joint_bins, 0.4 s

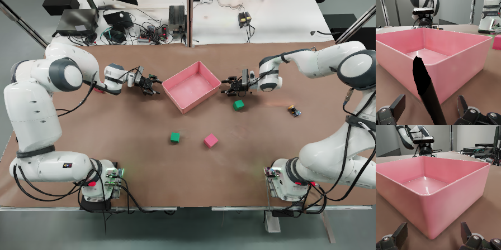R joints -21 47 33 -116 87 134 -157, 556 -206 53, 15 94 -31, 99 -16 -2, 77. L joints -2 49 -8 -101 -75 110 149, 551 213 50, -15 -94 -31, -99 16 -1, 77. Camera -52 21 935, 35 1 -94, 0 -100 -1

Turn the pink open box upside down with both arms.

134 131 131 131 134 133 126 233 123 127 124 126 123 136 127 233
